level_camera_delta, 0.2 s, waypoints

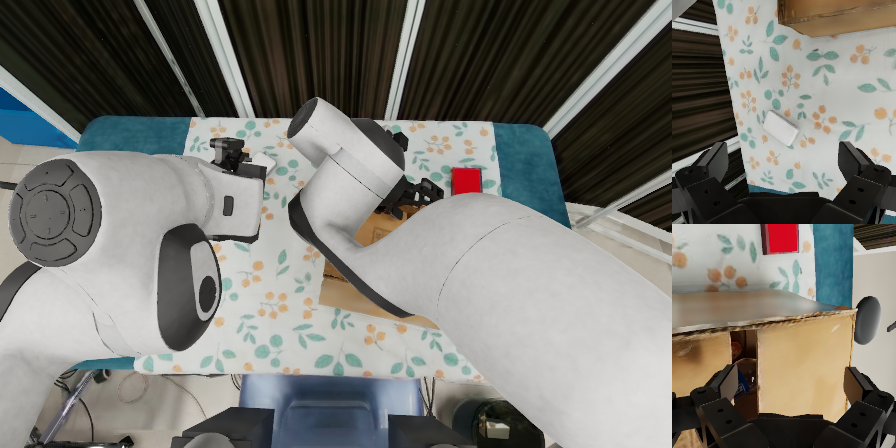R 167 630 267, 66 74 -13, 73 -67 -13, 85. L -154 484 249, 10 86 50, -16 51 -85, 85. Camera 848, 0 93 36, 100 0 0

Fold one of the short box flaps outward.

R504498499501500501500 L501502502499500500500
